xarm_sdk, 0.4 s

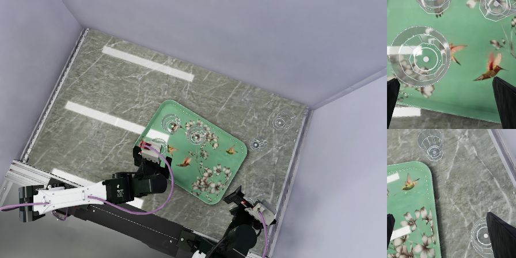R 269 -369 286, 86 -26 -44, -31 -95 -6, 86. L 287 -23 179, 79 -3 -61, 2 -100 8, 86. Camera 281 -163 1121, 16 6 -99, 35 -94 0
right.set_servo_cartesian([268.6, -369.2, 286.2, -172.4, -63.9, -25.0])
right.set_gripper_position(850)
left.set_servo_cartesian([286.6, -22.8, 179.0, 172.5, -52.0, 7.2])
left.set_gripper_position(850)

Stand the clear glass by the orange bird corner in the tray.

right.set_servo_cartesian([243.6, -380.7, 241.8, -175.2, -60.2, -23.1])
left.set_servo_cartesian([250.7, 23.9, 189.9, 170.6, -48.7, 8.2])
